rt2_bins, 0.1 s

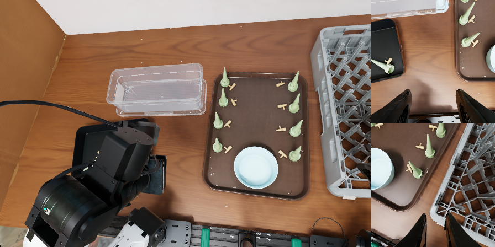R 173 -227 210, 50 25 -83, 43 -90 -1, 18. L 150 205 249, 50 -3 -87, -6 -100 0, 43. Camera 40 24 754, 37 22 -91, 10 -98 -19

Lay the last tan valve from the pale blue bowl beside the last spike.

0 128 128 128 128 127 128 204 128 128 128 128 128 128 135
